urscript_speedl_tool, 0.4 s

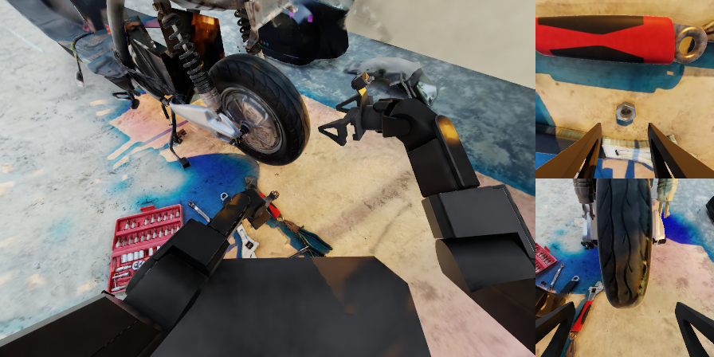R 172 395 417, -70 49 51, 59 1 81, 99. L -46 740 251, 0 100 1, 65 0 -76, 48. Base. Camera 785, 0 87 50, 100 0 0

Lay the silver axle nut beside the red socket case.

speedl(in_tool([0.000, 0.000, 0.000, 0.00, 0.00, 0.00]), a=5) # right
rq_move(1) # right
speedl(in_tool([-0.005, -0.002, 0.004, 0.02, -0.01, -0.05]), a=5) # left
rq_move(129) # left
set_base([0.000, 0.000, 0.000])
